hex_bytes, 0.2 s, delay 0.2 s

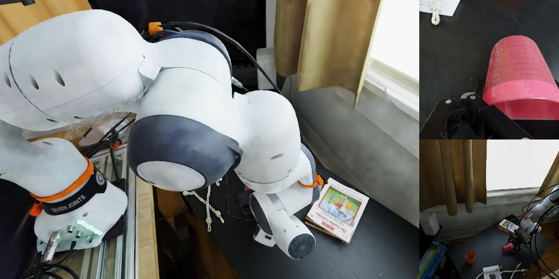R 48 747 423, -21 63 75, 96 -2 28, 75. Camera 771, -12 68 72, 98 18 0

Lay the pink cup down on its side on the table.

8268237D2803806809001
